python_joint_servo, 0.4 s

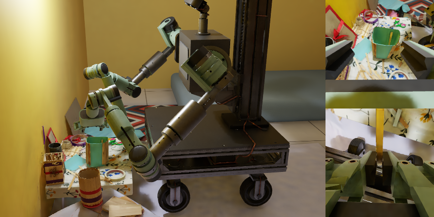R joints 152 -108 -104 -67 39 128 47, 381 12 150, -33 12 -94, 18 -96 -19, 8. L joints 44 64 -50 -105 -72 62 17, 549 101 227, 9 -75 -65, -99 -12 -1, 68. Torso joints 46. Base. Head 0 58. Camera 437 1645 876, -12 -93 -34, -99 13 0
right.servo_j([2.646, -1.877, -1.812, -1.162, 0.682, 2.241, 0.813])
right.gripper.move(0.008)
left.servo_j([0.767, 1.109, -0.870, -1.834, -1.261, 1.090, 0.302])
left.gripper.move(0.068)
torso.move(0.046)
base.move(0.000, 0.000, 0.000)
head.move(0.000, 1.011)

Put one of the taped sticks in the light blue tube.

right.servo_j([2.638, -1.855, -1.597, -1.117, 0.808, 2.232, 1.135])
right.gripper.move(0.004)
left.gripper.move(0.070)
